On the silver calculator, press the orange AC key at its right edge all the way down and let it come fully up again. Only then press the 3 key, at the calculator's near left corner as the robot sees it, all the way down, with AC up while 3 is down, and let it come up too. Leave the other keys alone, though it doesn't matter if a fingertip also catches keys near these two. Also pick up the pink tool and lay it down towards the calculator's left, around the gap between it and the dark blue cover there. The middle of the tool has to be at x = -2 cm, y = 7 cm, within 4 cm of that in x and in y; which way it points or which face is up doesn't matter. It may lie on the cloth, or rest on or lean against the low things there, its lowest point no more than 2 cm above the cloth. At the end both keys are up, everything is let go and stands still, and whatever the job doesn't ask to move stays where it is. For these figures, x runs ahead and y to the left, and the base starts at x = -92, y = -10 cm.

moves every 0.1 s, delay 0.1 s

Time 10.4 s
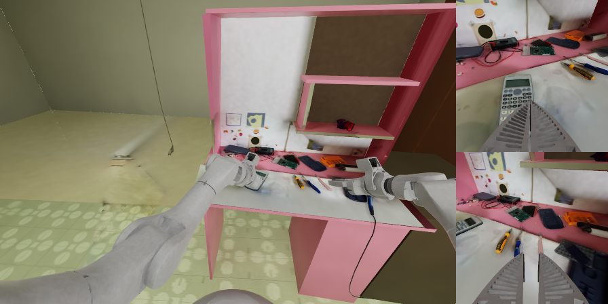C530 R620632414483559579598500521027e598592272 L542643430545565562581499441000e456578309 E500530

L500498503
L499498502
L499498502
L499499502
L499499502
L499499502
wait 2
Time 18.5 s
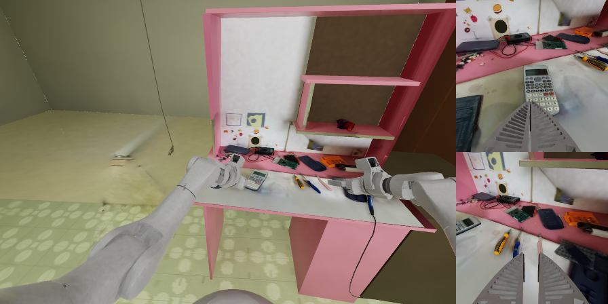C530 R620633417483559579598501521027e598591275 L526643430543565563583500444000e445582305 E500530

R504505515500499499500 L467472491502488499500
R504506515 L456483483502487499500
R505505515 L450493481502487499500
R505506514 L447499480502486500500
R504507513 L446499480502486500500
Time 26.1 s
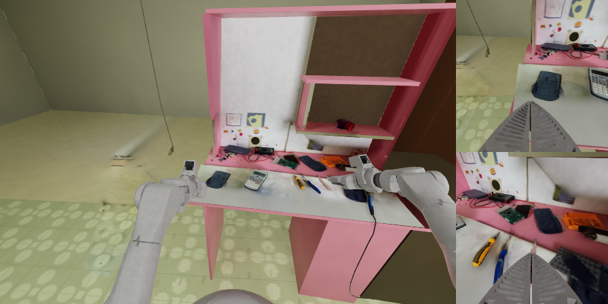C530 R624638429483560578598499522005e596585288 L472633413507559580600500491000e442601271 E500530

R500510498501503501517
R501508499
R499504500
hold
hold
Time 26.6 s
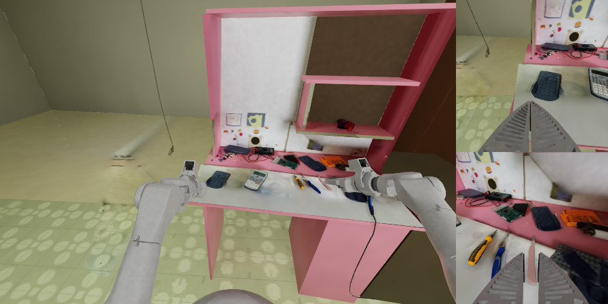C530 R624642429485559579598500519027e595586287 L472633413507559580600500491000e442601271 E500530

hold
R500507501
R500513502
R500513502
R499509502
R500506502
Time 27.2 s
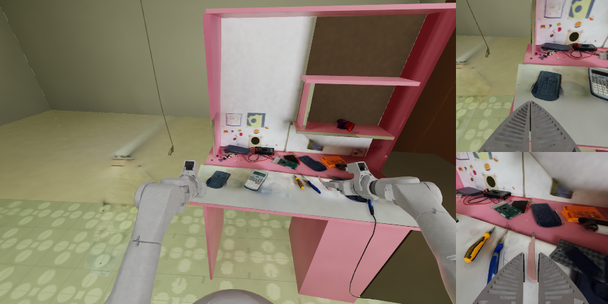C530 R624646429485559580598501519027e594587288 L472633413507559580600500491000e442601271 E500530

R500505502
R500504502
R500503501
R500502501
R500502501
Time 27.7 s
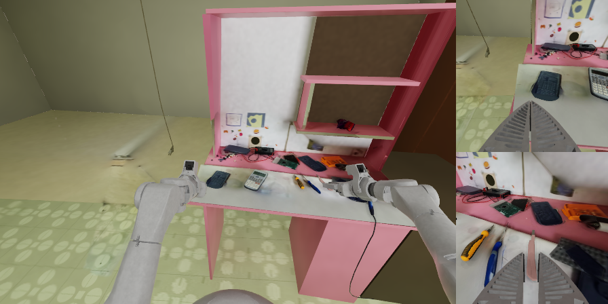C530 R624648429484558580598501519027e593586289 L472633413507559580600500491000e442601271 E500530

R500503501
R500503500
R500503500
R500503499
R499503499
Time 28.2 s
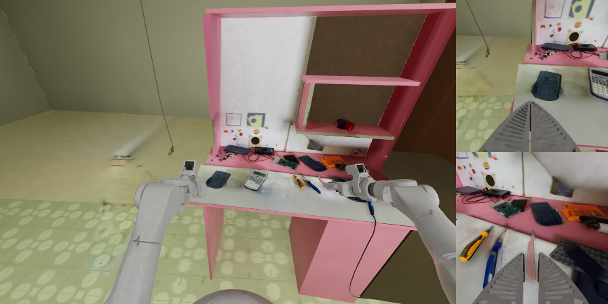C530 R625648430485558580598500519027e593586289 L472633413507559580600500491000e442601271 E500530

R499503499
R500503499
R500502499
R499502499
R499502499
R500502499
R500503499
R500502499
R499502499
R499502499
R500502499499500500495
R500502499499500500495
R500502499499500500494
R501502499499501500494
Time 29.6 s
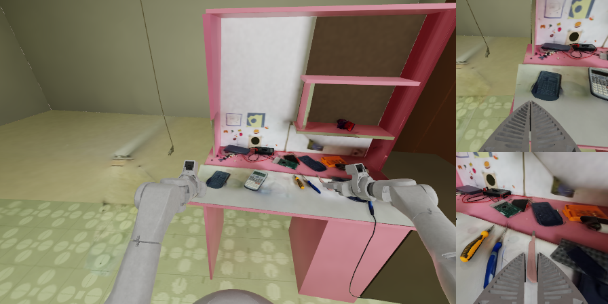C530 R624648430484558580598500519022e593586289 L472633413507559580600500491000e442601271 E500530

R502502499499501500494
R502502499500500500494
R502502499500500500494
R502502499500500500495
R502502498499501500495
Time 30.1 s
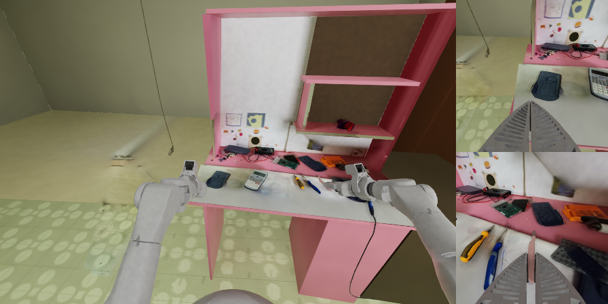C530 R622649429483558580598500521013e593587288 L471633410506559580600500493000e443602268 E500530

R501502498499501500495
R502502499500500500495
R501502499500500500507
R501501499
R501501499
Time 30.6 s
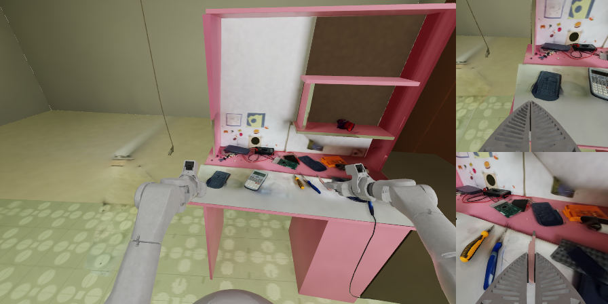C530 R622649429483558580598500521012e593587288 L471633410506559580600500493000e443602268 E500530

R501502499
R501501499
R501501499
R501501499
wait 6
R501500499
R501498499
R501496500
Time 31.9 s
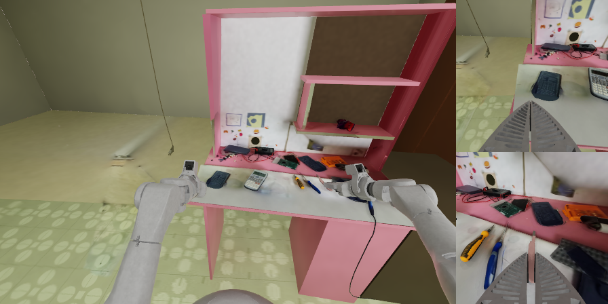C530 R622649429483558579598500521012e593587288 L471633410506559580600500493000e443602268 E500530

R501494500
R500491501
R500489502
R500490503
R500493503
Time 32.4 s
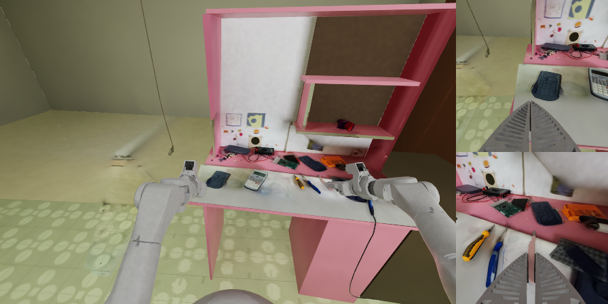C530 R623647428484560579598500520012e594587287 L471633410506559580600500493000e443602268 E500530

R499494503
R499494503
R499494503
R499495503
R499496502
R499496502
